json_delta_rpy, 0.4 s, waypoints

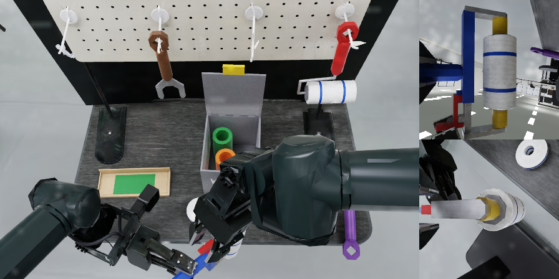R 316 44 210, -31 36 -88, -75 -67 -1, 37. L 291 81 138, -39 -92 -8, 11 -13 98, 22. Camera 145 -1 865, 52 5 -85, 1 -100 -5

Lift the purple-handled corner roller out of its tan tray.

{"right": {"position": {"x": 15.3, "y": -24.8, "z": 40.0}, "rotation": {"roll": 5.7, "pitch": 6.9, "yaw": 0.2}, "grip": 0.35}, "left": {"position": {"x": 3.9, "y": 4.1, "z": -2.0}, "rotation": {"roll": 0.7, "pitch": -5.1, "yaw": -2.8}, "grip": 0.00}}
